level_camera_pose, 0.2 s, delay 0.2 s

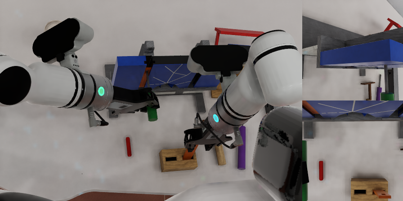R 233 739 234, 0 100 -3, 99 0 13, 30. L 120 682 289, 68 70 23, 70 -71 8, 17. Camera 860, 17 90 40, 98 -18 0
R558685309500600497599500513030 L530670322568570523570429508017

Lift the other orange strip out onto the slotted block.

R557677315500600500599500513030 L530670323568570522570430509000
